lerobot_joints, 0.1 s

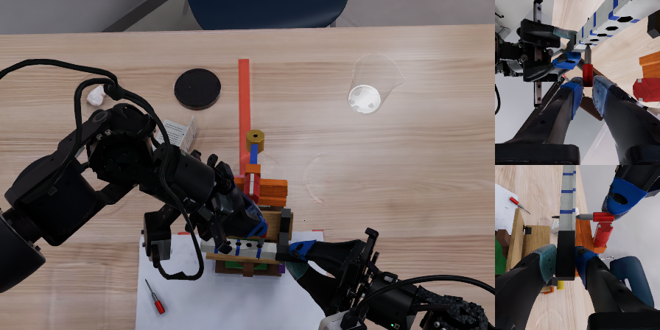R joints -10 50 -33 99 -30 0 30, 228 -56 186, 49 84 -22, 59 -14 80, 15. L joints -61 -33 74 80 80 26 -66, 259 -16 223, -26 -69 -67, 81 22 -55, 8. Camera 125 2 814, 33 -1 -94, -3 -100 0
{"right_j1.pos": -10.2, "right_j2.pos": 50.3, "right_j3.pos": -33.5, "right_j4.pos": 98.7, "right_j5.pos": -30.3, "right_j6.pos": -0.2, "right_j7.pos": 30.3, "right_grip.pos": 16, "left_j1.pos": -60.9, "left_j2.pos": -33.2, "left_j3.pos": 74.1, "left_j4.pos": 80.3, "left_j5.pos": 79.8, "left_j6.pos": 26.5, "left_j7.pos": -65.7, "left_grip.pos": 9}

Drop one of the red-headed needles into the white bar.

{"right_j1.pos": -10.3, "right_j2.pos": 50.3, "right_j3.pos": -33.5, "right_j4.pos": 98.7, "right_j5.pos": -30.3, "right_j6.pos": -0.3, "right_j7.pos": 30.3, "right_grip.pos": 0, "left_j1.pos": -59.1, "left_j2.pos": -33.8, "left_j3.pos": 73.3, "left_j4.pos": 81.2, "left_j5.pos": 81.1, "left_j6.pos": 26.7, "left_j7.pos": -65.4, "left_grip.pos": 0}
